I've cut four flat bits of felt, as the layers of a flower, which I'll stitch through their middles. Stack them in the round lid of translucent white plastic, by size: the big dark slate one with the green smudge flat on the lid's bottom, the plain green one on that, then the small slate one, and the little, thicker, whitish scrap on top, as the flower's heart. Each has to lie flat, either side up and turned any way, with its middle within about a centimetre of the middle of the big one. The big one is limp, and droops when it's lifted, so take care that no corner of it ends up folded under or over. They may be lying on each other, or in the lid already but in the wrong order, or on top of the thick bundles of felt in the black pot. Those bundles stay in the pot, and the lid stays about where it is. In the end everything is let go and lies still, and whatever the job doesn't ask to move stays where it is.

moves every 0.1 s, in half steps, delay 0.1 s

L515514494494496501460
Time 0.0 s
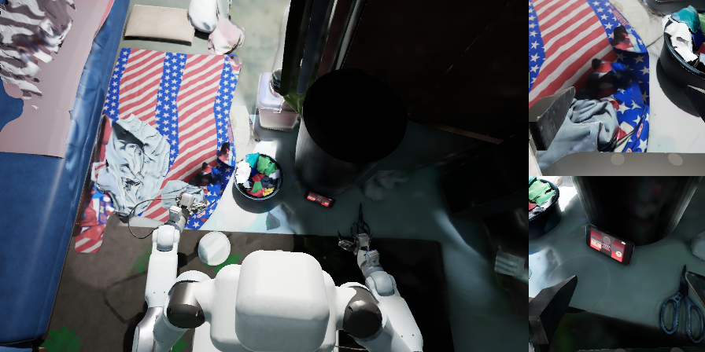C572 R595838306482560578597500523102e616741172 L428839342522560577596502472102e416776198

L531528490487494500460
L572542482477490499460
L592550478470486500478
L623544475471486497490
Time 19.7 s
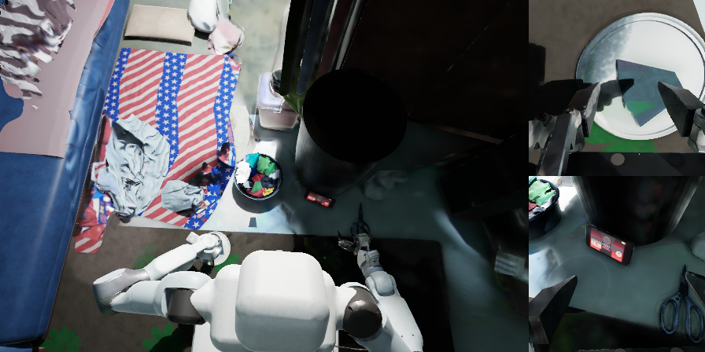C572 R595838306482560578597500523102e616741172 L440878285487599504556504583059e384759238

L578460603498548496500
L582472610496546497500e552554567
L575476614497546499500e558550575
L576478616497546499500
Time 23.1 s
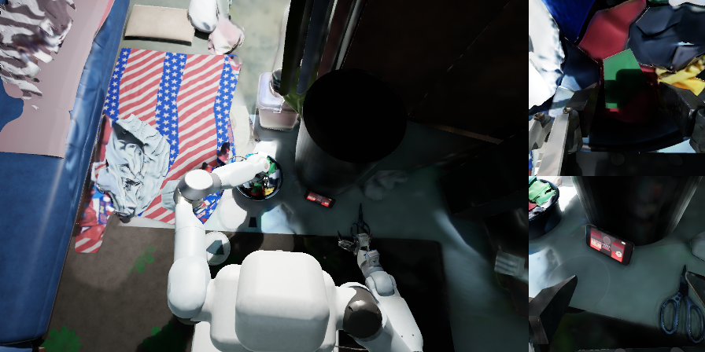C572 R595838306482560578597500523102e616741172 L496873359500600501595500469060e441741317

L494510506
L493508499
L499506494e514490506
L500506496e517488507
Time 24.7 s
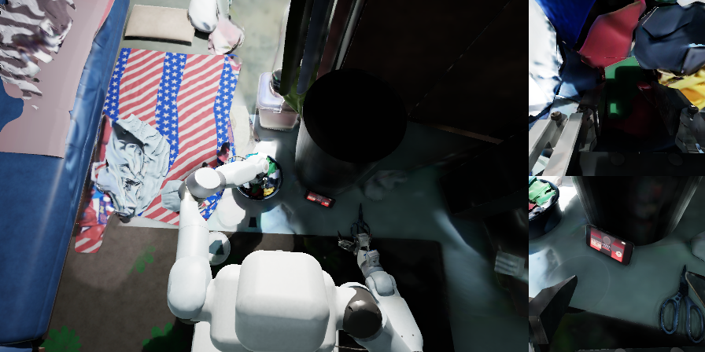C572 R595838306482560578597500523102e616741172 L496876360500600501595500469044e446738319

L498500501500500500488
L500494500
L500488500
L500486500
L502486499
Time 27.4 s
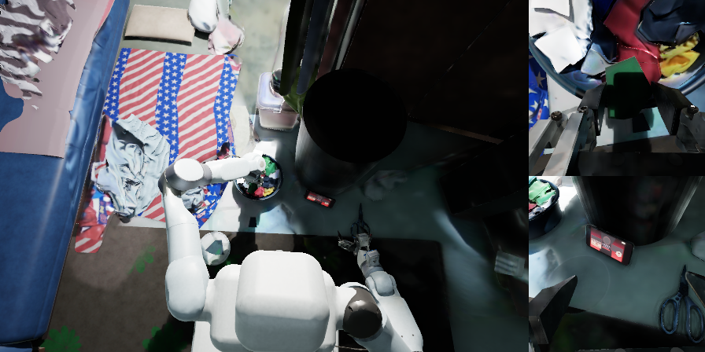C572 R595838306482560578597500523102e616741172 L490857354499600502597502474044e433723320

L432534382496488502490e412524463
L432538382498490501490e410536455
L438540384497488499490
L440540384497488499490
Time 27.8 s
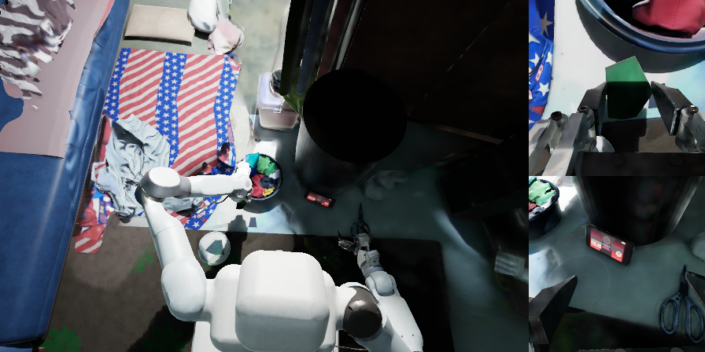C572 R595838306482560578597500523102e616741172 L476863334497600503599503484044e416725313

L435540387498488501490
L430540383497488504490e434534445
L431540385496490502490e436538439
L436542385496488500490
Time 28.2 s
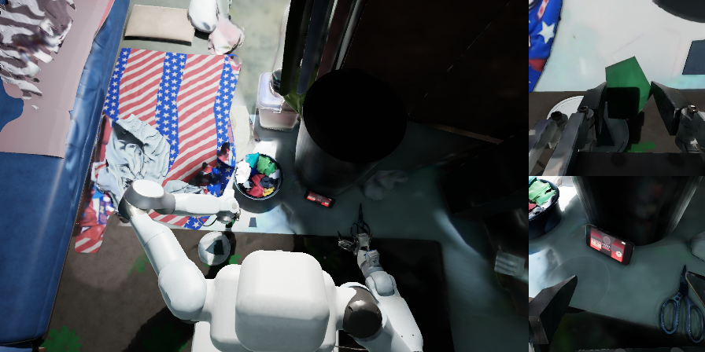C572 R595838306482560578597500523102e616741172 L462870313495600503600505493044e403730304

L439540394498488501490
L440540396499488503490
L448540412498490501490e467528452
L459542427496494502490e475530457
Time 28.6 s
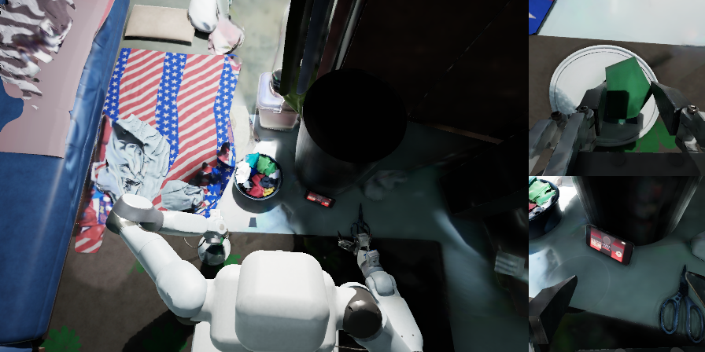C572 R595838306482560578597500523102e616741172 L449878293494600502600506502044e394734294

L472534452
L482526471500496500490
L489514488
L493506495
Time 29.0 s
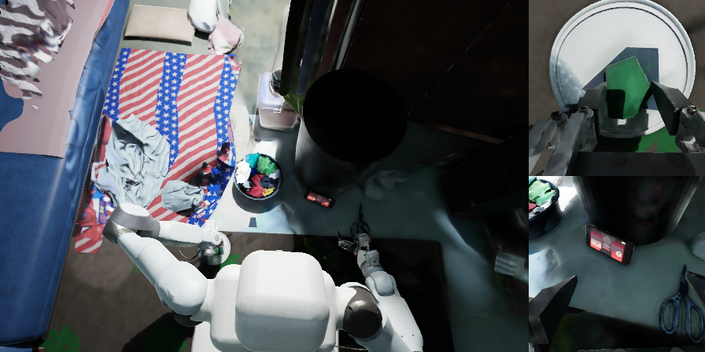C572 R595838306482560578597500523102e616741172 L445884284494600501600506506044e391739289

hold
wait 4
L497504504
L498510508
L498508505
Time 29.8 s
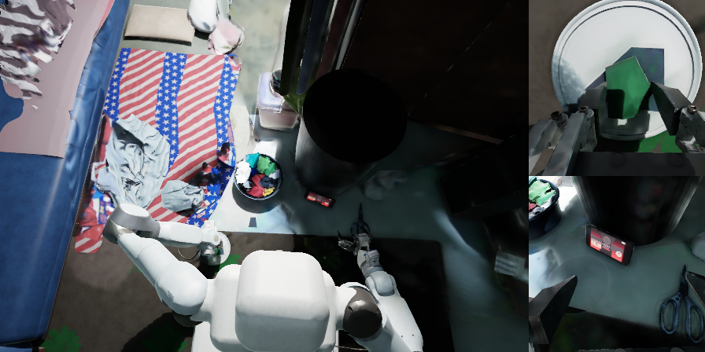C572 R595838306482560578597500523102e616741172 L444885285494600502600506506044e391739288

hold
L502498499499500498514
L504498498499500498510
L500498500500500500507
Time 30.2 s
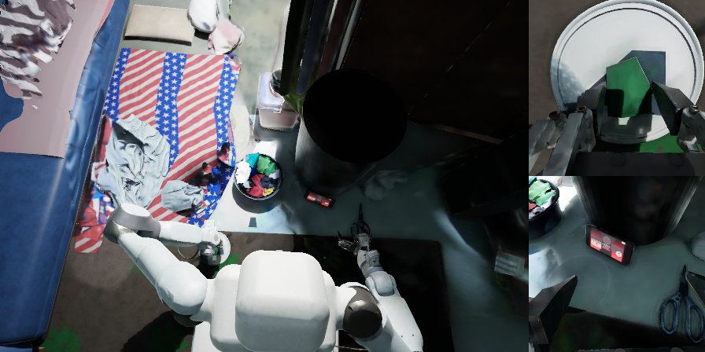C572 R595838306482560578597500523102e616741172 L443886285494600501600506506049e392739288

hold
hold
hold
L505484504
L508468507
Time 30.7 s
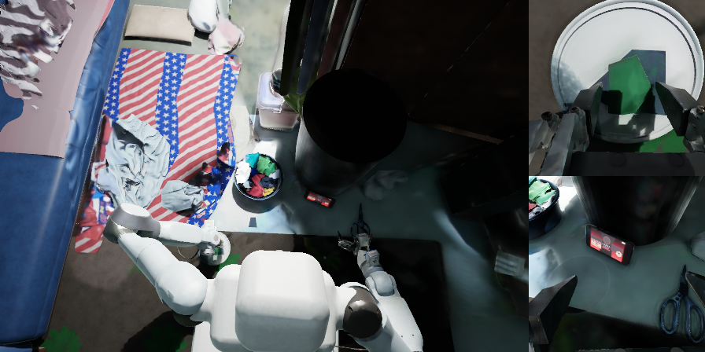C572 R595838306482560578597500523102e616741172 L444885285494600501600506506053e392739289

L539466527499502498500
L568472543499504498500
L596486564503508496500
L601500571502508495500e550534534
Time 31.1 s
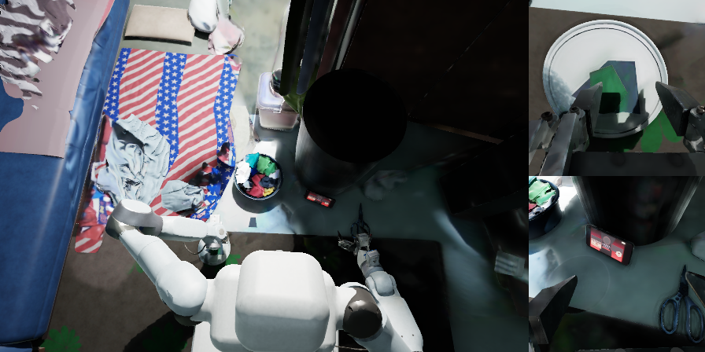C572 R595838306482560578597500523102e616741172 L453880291494600501600506504053e395738292

L599508574502506495500e555540532
L598510572501504497500
L592514566501506497500
L589514568503506496500
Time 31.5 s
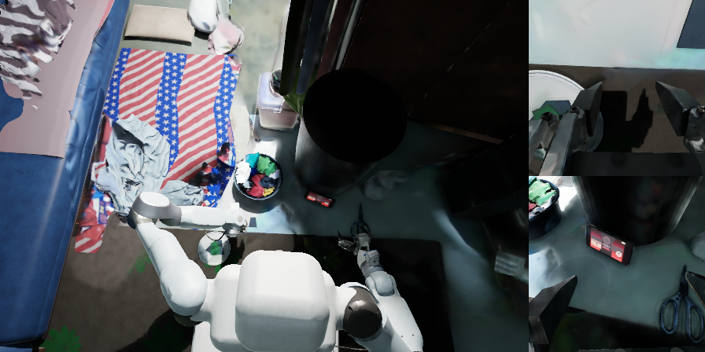C572 R595838306482560578597500523102e616741172 L474881304498600501600502499053e407745300

L567520557e556536515
L557524547500502500500e549536508
L536524529
L525518521
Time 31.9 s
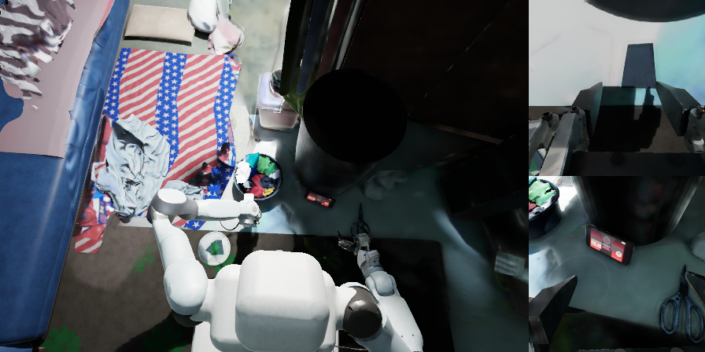C572 R595838306482560578597500523102e616741172 L488884315499600501600501496053e418751304

L509512509
L501506502
hold
hold
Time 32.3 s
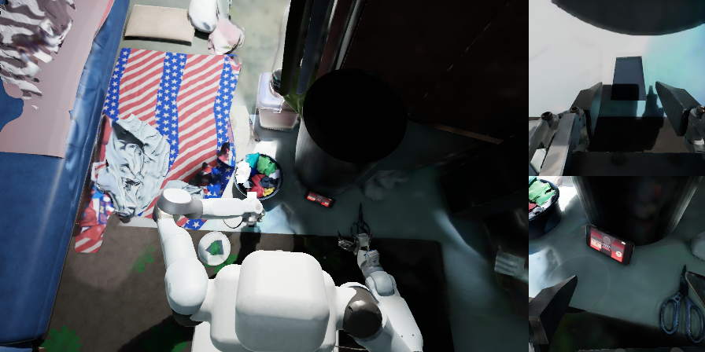C572 R595838306482560578597500523102e616741172 L490886317499600501600501496053e422753305

L499508498
L498514496
L500514496
L498514496
L499516498
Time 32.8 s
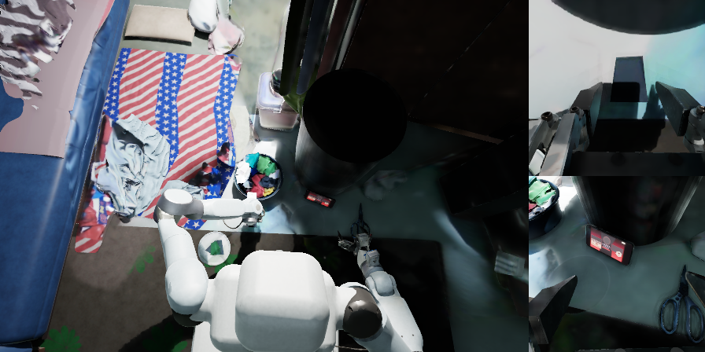C572 R595838306482560578597500523102e616741172 L490888316499600501600501496053e422754304

L497512499
L498506496
L499504498
L499506498
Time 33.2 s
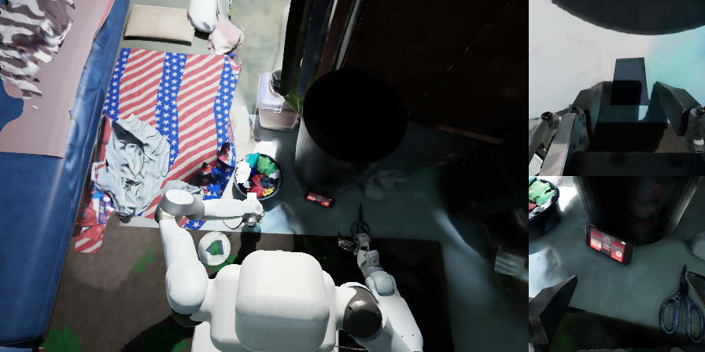C572 R595838306482560578597500523102e616741172 L490889316499600501600501496053e423754304

L499506498
L499506498
L499506498
L499506498
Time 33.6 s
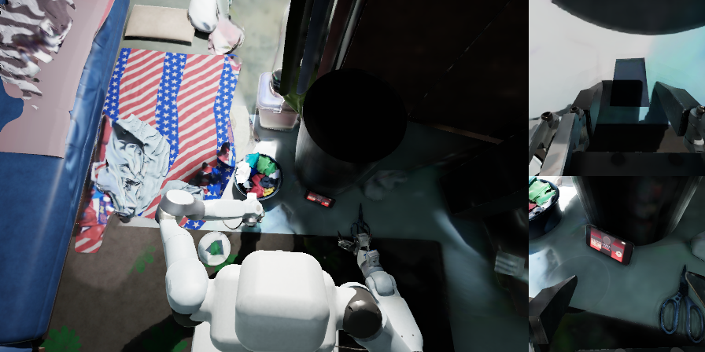C572 R595838306482560578597500523102e616741172 L490890316499600501600501497053e423755304

L497506499
L499504498
L500500500
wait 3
L500500500500500500467
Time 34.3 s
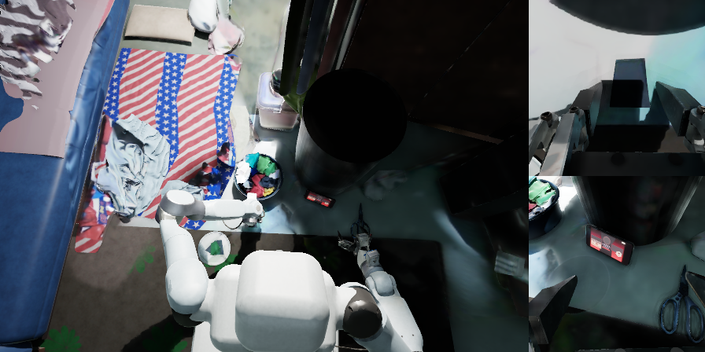C572 R595838306482560578597500523102e616741172 L490890316499600501600501496053e423755304

L500500500500500500467
L499502498500500500476
L497502499500500500487
L499502498500500500487
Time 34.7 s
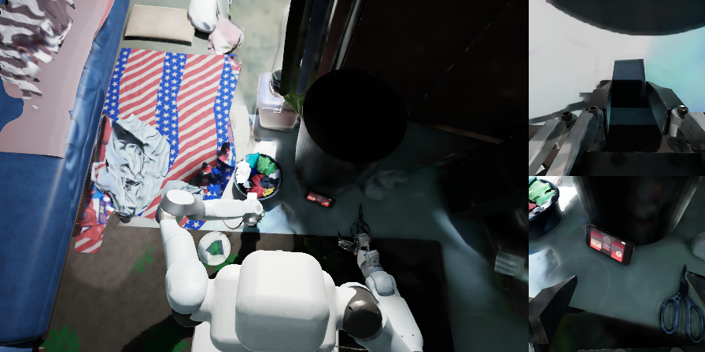C572 R595838306482560578597500523102e616741172 L490890317499600501600501496034e423755304

L499502498500500500487
L499492498
L499480498
L498464501
L502452504
L505468504
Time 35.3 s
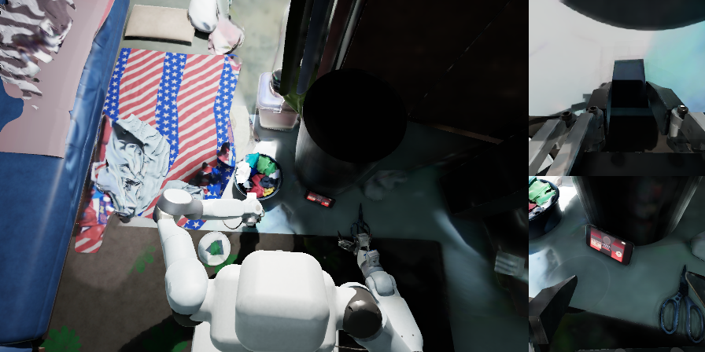C572 R595838306482560578597500523102e616741172 L489886316498600501600502496034e421753304

L506486503
L501496502
L502498504
L502498504
L502498504
L502498504
hold
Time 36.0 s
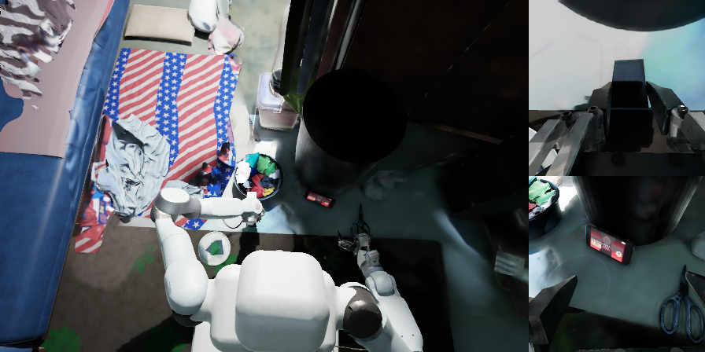C572 R595838306482560578597500523102e616741172 L490883316499600501600501496034e420751305

hold
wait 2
L482494487
L464488476
L430490449
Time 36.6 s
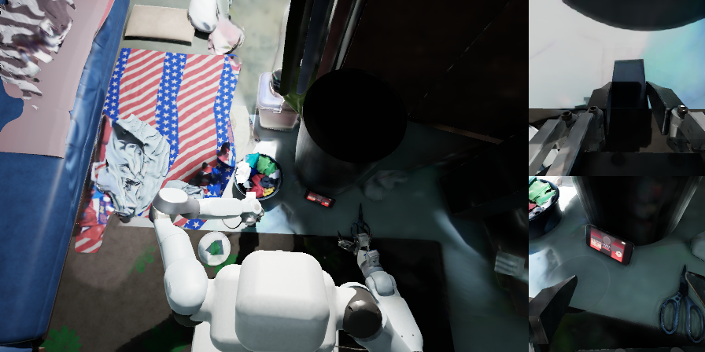C572 R595838306482560578597500523102e616741172 L488882315499600501600501497034e417750304

L410492430
L394498416
L396502413e410484430
L397506410e416486423
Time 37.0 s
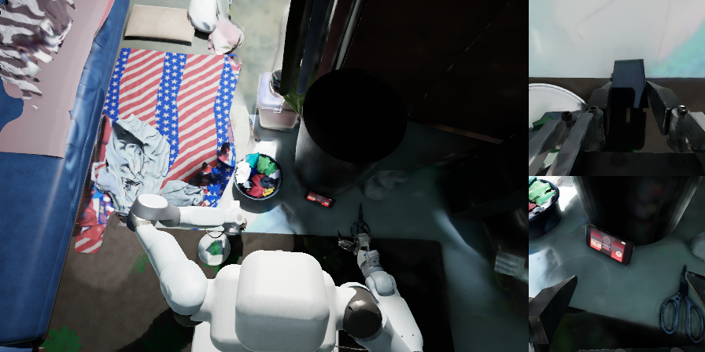C572 R595838306482560578597500523102e616741172 L469881304499600503600501496034e402745296

L401508408
L416510425
L427514435
L450514454
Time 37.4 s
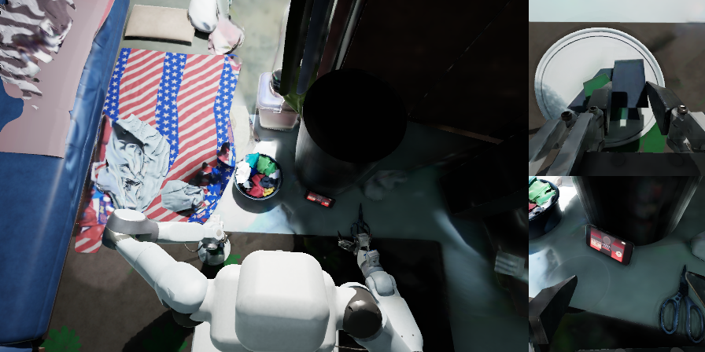C572 R595838306482560578597500523102e616741172 L450882289499600502600501496034e389741284

L463514465
L484508483e491504482
L491504491e492504486
L498502496
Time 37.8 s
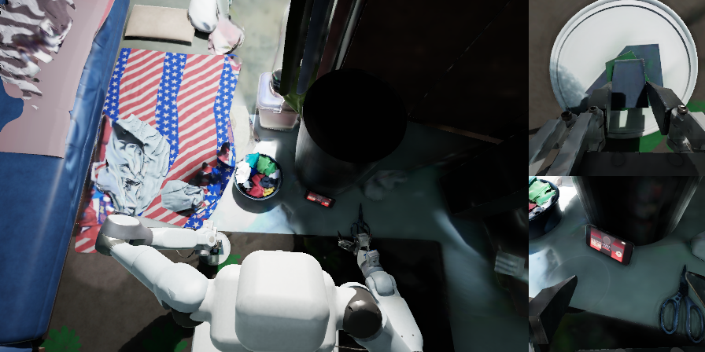C572 R595838306482560578597500523102e616741172 L444884284499600502600501496034e385740279

L498502496
L495502496
L496500497
L498500496
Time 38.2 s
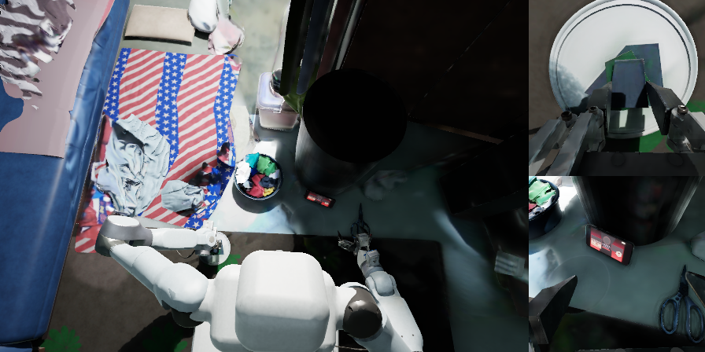C572 R595838306482560578597500523102e616741172 L444884284499600501600501496034e385740279

hold
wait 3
L499506498
L498514496
L499512498500498500514
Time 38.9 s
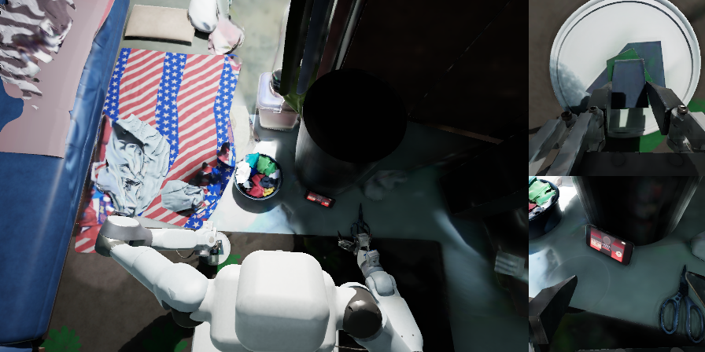C572 R595838306482560578597500523102e616741172 L443885284499600501600501496034e385740279

L500504500500498500510
L500500500500498500507
hold
hold
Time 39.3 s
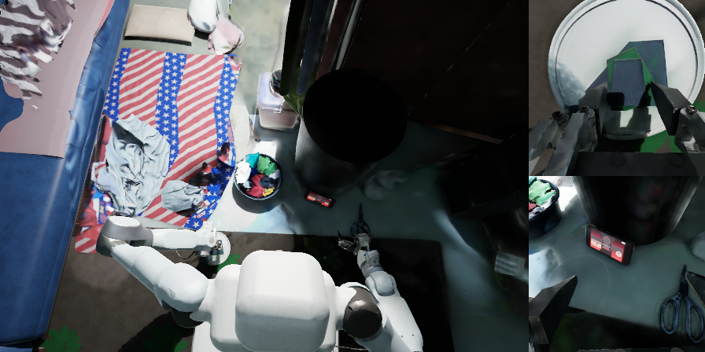C572 R595838306482560578597500523102e616741172 L443886283499600501600501497043e386741279

hold
L507484501500500500511
L512468501500502500511
L547464500502506499508
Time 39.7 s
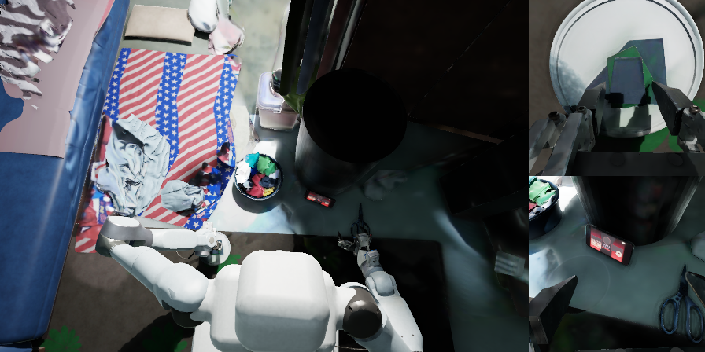C572 R595838306482560578597500523102e616741172 L443884283499600501600501497049e386741279

L580470498502510499500
L615482495500512496500
L622492496499512498500e555560530
L626498494499514498500e563568525
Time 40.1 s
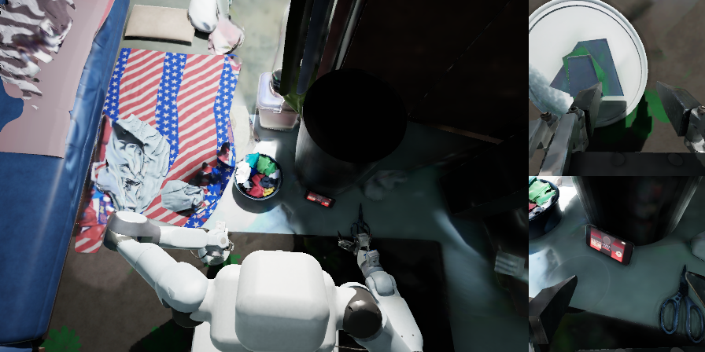C572 R595838306482560578597500523102e616741172 L459880283498600502600502491054e391745284

L626500489499512498500
L621502492500512500500
L622502494501512497500
L620502495501512497500e584560514
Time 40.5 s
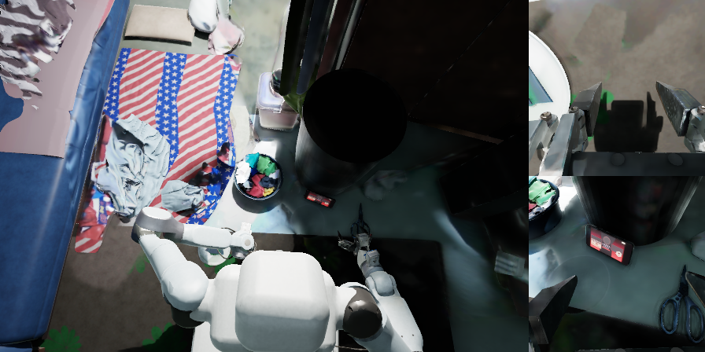C572 R595838306482560578597500523102e616741172 L484879281499600501598501481054e407758290

L616504497500512500500e589560505
L615506495500512500500
L609508496500510500500
L585514498500508500500
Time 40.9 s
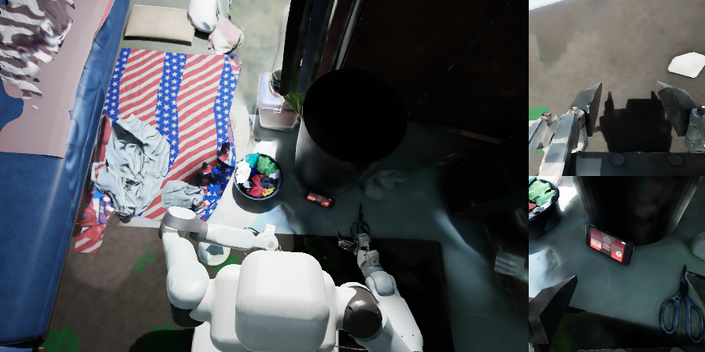C572 R595838306482560578597500523102e616741172 L508880279500600502596501473054e425769292

L570520499500506500500
L545520499e545526487
L531516499e532522483
L512510501
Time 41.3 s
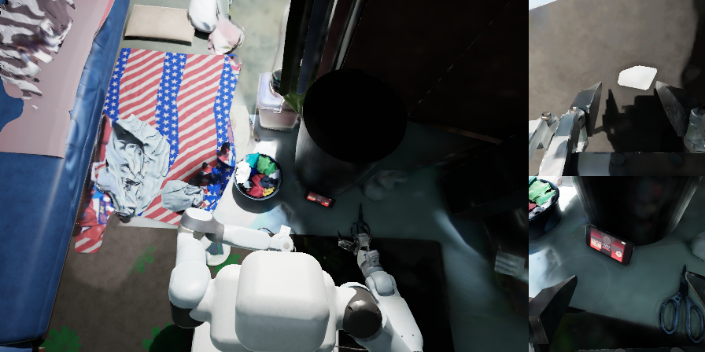C572 R595838306482560578597500523102e616741172 L521883279500600502595500470054e437774292

L504502500
L498500501
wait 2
L502504499501514502500
L501510497501524502500
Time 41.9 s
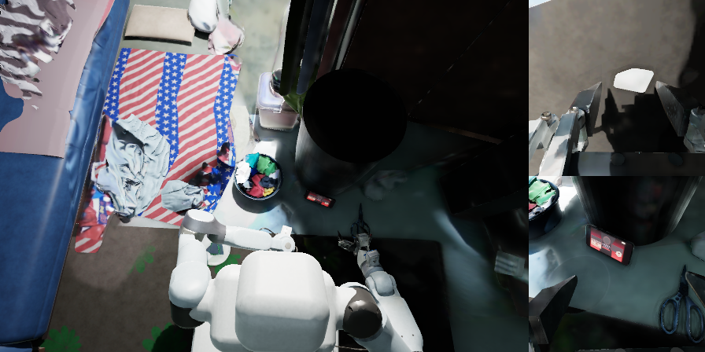C572 R595838306482560578597500523102e616741172 L522884279500600501595501468054e439775292

L504512498500526500500
L498512501501526502500
L499512503501516502500e503506494
L500512500500508500500e499512485
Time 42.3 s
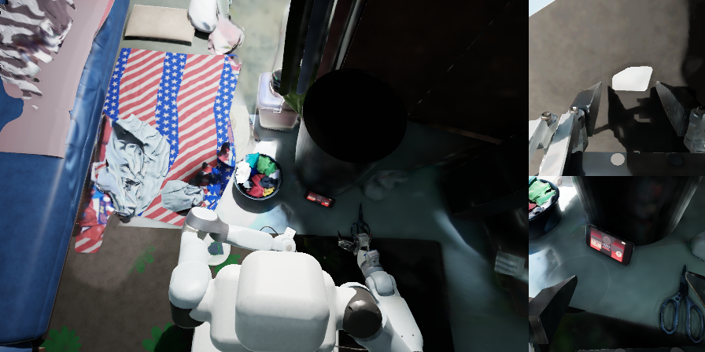C572 R595838306482560578597500523102e616741172 L522886278499600502588501452054e441774293

L498514496
L497514499
L499510503
L500506500
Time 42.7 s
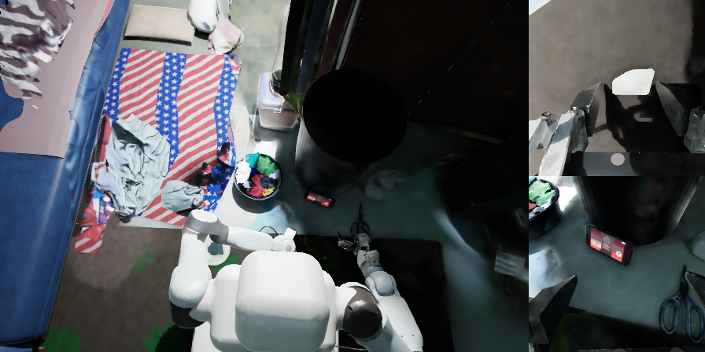C572 R595838306482560578597500523102e616741172 L522888278500600502587501450054e441776291

L500504500e497510486
L499504498e496512484
L499504498
L498504501
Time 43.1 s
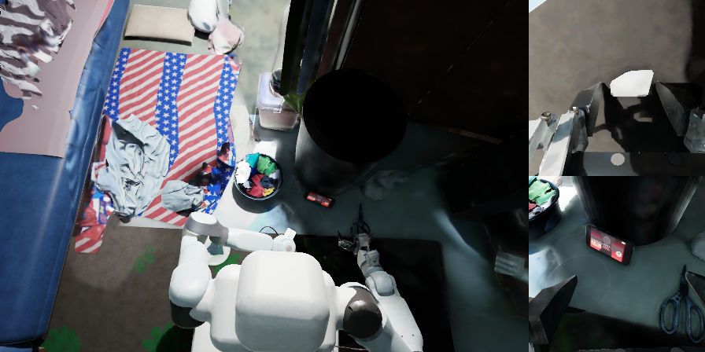C572 R595838306482560578597500523102e616741172 L523889278500600502587501450054e441777290

L498504501
L500504500
L500500500
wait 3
L500500500500500500470
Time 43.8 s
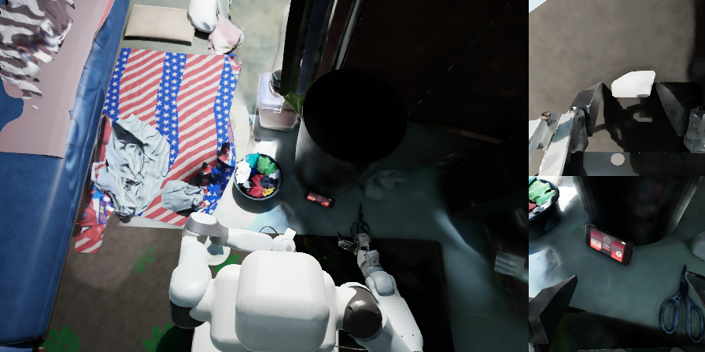C572 R595838306482560578597500523102e616741172 L522889278500600502587501450054e441777289

L500500500500500500470
L498502501500500500479
L498502501500500500487
L496502502500500500487
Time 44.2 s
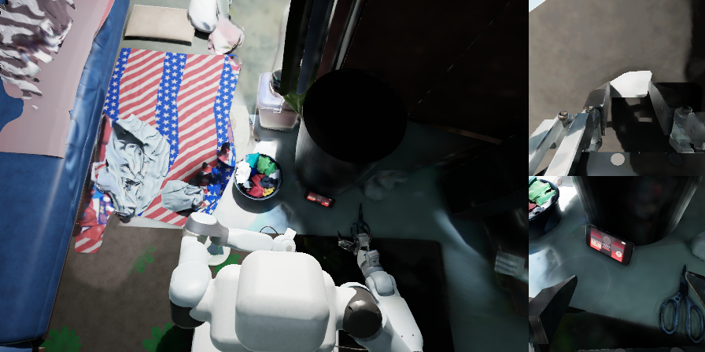C572 R595838306482560578597500523102e616741172 L523889278500600501587501450038e441777289

L496502502500500500487
L498490501
L498480501
L503464501
L507452501
L507466501
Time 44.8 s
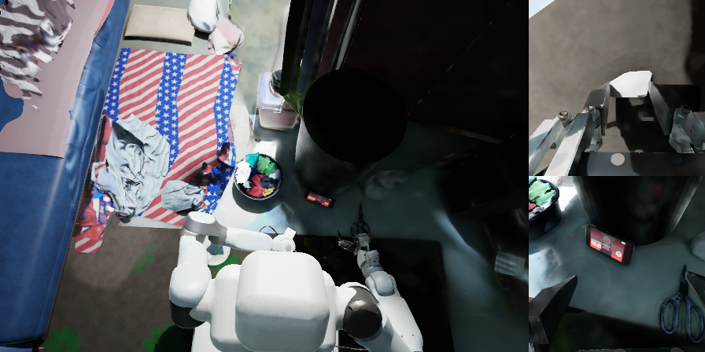C572 R595838306482560578597500523102e616741172 L521885278499600501587502450038e439776290

L509486500
L504496500
L503496501
L503496501
L503496501
hold
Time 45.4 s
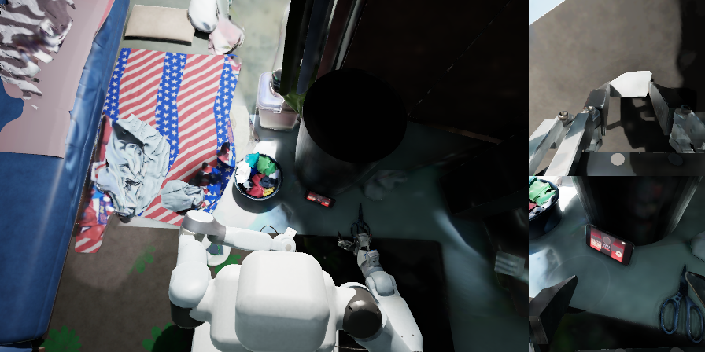C572 R595838306482560578597500523102e616741172 L522882278500600501587501450038e438775291

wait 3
L480494501500496500490
L461490503500492500490
L420490504501484502490
L396488506500480500490
